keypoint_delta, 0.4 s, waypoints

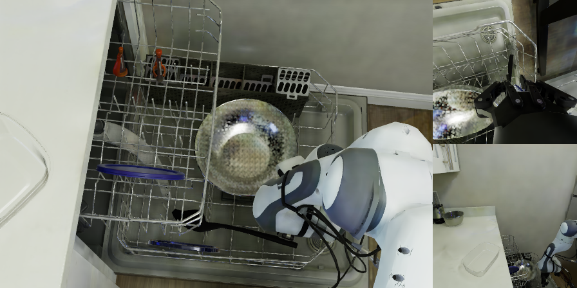R 211 1352 280, -14 97 -18, -28 -22 -93, 34. Camera 852, 3 94 34, 100 -4 0

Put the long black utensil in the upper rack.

R501519499500500497503502505
